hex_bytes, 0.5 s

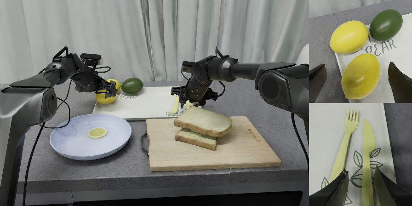R 114 390 811, -12 79 60, 99 14 1, 35. L -185 369 878, 25 64 72, 93 4 -36, 91. Camera 426, 0 43 90, 100 0 0

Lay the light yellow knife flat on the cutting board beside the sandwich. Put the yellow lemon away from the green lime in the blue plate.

7CC80A842800800800A8A7FC8078918067FF807116
